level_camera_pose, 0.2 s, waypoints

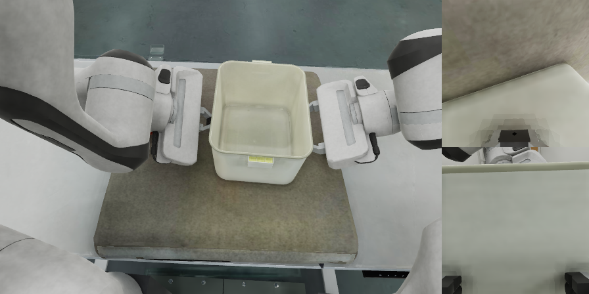R 186 490 367, -90 44 7, 8 1 100, 77. L -17 489 383, 85 51 16, 5 -38 93, 0. Camera 549, 1 84 55, 100 -1 0
R547623342410544507508501600077 L496622346585551516505462593000

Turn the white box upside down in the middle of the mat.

R545622342410544507508500600078 L497622345585551515506463593000
